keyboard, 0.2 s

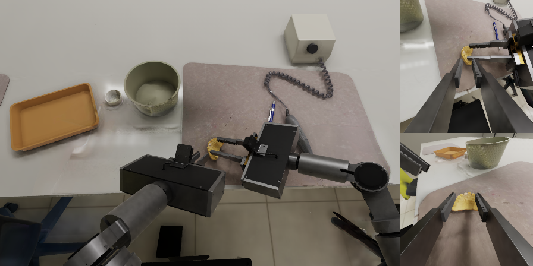R 54 522 199, -82 46 36, 44 9 89, 34. L 9 472 155, 37 74 57, 93 -25 -28, 16. Camera 555, 1 91 41, 100 -1 0

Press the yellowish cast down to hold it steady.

R> d1 f2 x2 L> x1
